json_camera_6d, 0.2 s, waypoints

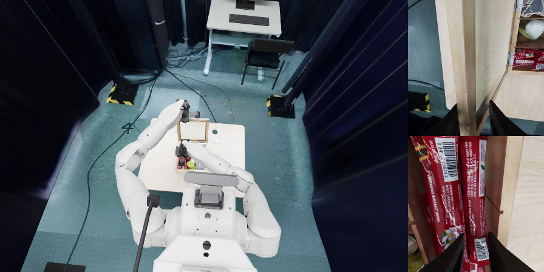R -171 148 1462, -23 43 87, -97 -15 -19, 26. L -133 -111 1359, -1 35 94, -4 94 -35, 32. Camera 1446, 2 -45 -89
{"right": {"position": [-0.171, 0.148, 1.462], "rotation": [-0.052, 0.891, -0.451, -0.971, -0.150, -0.185], "gripper": 0.026}, "left": {"position": [-0.133, -0.111, 1.359], "rotation": [0.999, 0.039, 0.001, -0.036, 0.937, -0.347], "gripper": 0.032}}

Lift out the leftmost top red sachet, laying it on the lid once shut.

{"right": {"position": [-0.172, 0.155, 1.468], "rotation": [-0.043, 0.889, -0.455, -0.974, -0.139, -0.180], "gripper": 0.026}, "left": {"position": [-0.133, -0.112, 1.359], "rotation": [0.999, 0.039, 0.001, -0.036, 0.936, -0.349], "gripper": 0.031}}
